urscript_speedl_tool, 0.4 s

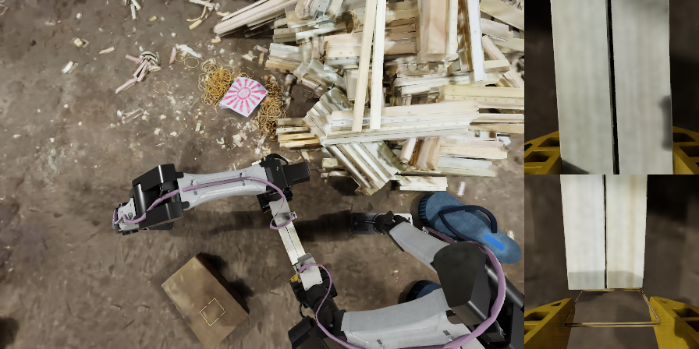R 134 667 -206, -10 96 26, 92 -2 40, 59. L 42 695 8, 12 91 -39, -93 -4 -38, 47. Camera 715, -1 99 16, 100 1 0

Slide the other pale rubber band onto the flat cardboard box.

speedl(in_tool([-0.003, 0.001, 0.001, 0.01, -0.01, -0.01]), a=5) # right
rq_move(124) # right
speedl(in_tool([-0.002, -0.001, -0.001, -0.02, -0.01, 0.00]), a=5) # left
rq_move(161) # left
